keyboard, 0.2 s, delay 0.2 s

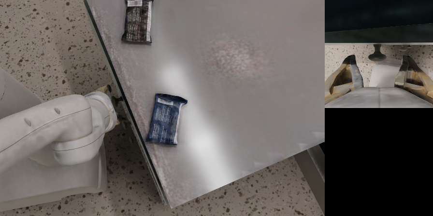R -128 791 263, 14 86 48, 35 41 -84, 74. Camera 625, 0 95 30, 100 0 0

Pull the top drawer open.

> d3 f1 w2
